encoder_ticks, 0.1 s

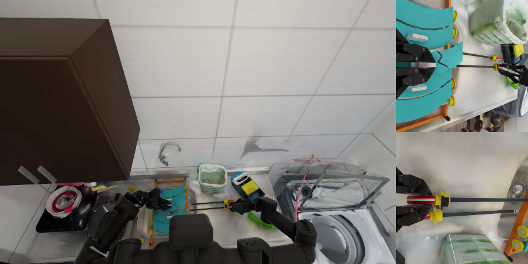R joints -41 -75 74 -97 -5 -4 30, 405 -297 45, 30 44 -85, 93 8 37, 16. L joints -6 48 -16 -115 5 28 -69, 374 143 138, 5 -71 -70, -100 -8 1, 8. Camera -107 -14 1352, 70 -3 -72, -1 -100 3
1584,1195,2893,941,1989,2002,2392,16,1982,2590,1866,734,2109,2366,1266,8

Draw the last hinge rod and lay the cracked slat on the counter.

1584,1195,2893,941,1989,2002,2392,0,1969,2603,1886,671,2123,2430,1256,0
